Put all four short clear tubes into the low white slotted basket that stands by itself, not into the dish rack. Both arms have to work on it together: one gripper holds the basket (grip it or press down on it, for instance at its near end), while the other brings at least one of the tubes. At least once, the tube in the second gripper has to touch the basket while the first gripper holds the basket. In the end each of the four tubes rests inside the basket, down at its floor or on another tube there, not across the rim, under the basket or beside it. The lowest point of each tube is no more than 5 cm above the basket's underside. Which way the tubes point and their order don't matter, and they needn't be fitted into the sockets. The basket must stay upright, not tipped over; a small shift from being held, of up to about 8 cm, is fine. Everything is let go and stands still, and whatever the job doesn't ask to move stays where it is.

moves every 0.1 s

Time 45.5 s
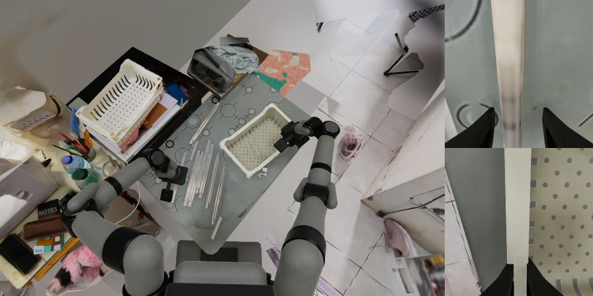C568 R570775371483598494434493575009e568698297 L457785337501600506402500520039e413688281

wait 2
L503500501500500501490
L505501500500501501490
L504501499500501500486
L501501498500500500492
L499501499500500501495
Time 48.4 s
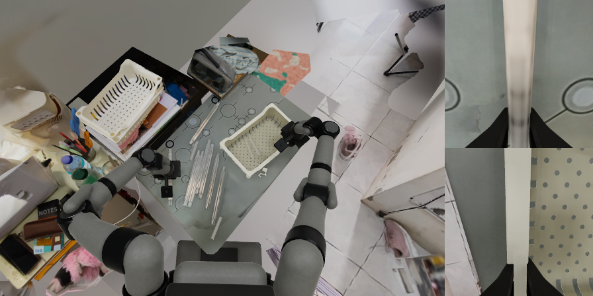C568 R570775371483598494434493575009e568698297 L450786340499600506400499492016e411687280

hold
hold
hold
hold
L500500500500500500514
L500500500500500500514
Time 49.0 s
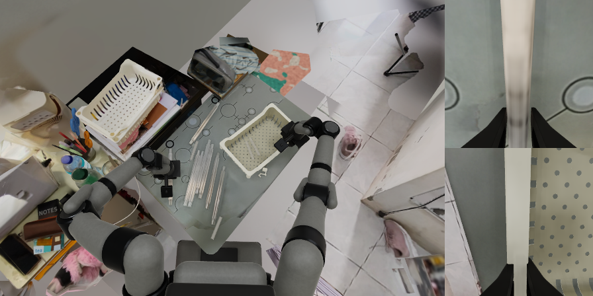C568 R570775371483598494434493575009e568698297 L450786340498600506400499492023e411687280

L501500500500500500510
L500500500
L500500500
hold
hold
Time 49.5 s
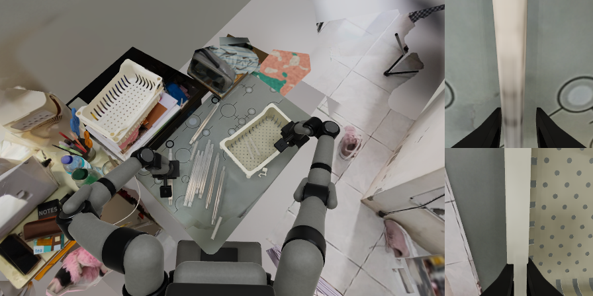C568 R570775371483598494434493575009e568698297 L449786341498600506400499492028e411687279

hold
L502490500
L503479500
L509465507
L510455517500502502500
L522462530499504501500
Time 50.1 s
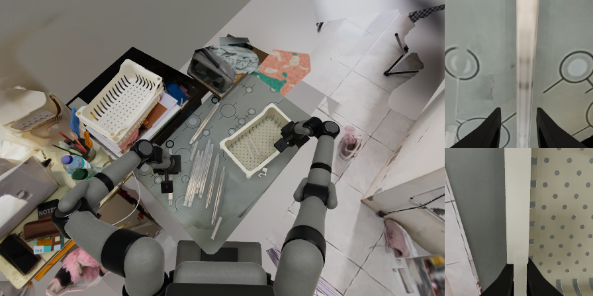C568 R570775371483598494434493575009e568698297 L453775344499600504400499493029e413683282

L533471543499506500500
L539483550498506499500
L543491549498507499500
L538496543499506500500
L535497534498506499500
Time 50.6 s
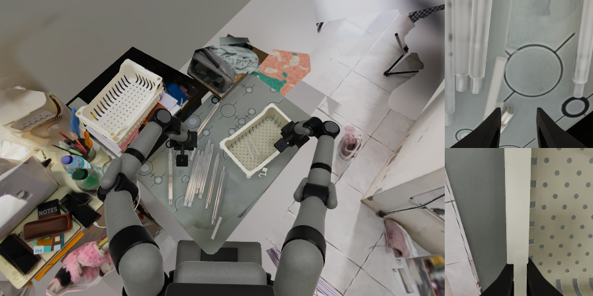C568 R570775371483598494434493575009e568698297 L466770364498600501400498500029e434687298

L525499522499505499500
L520501513500503499500
L512500505
L504500501
hold
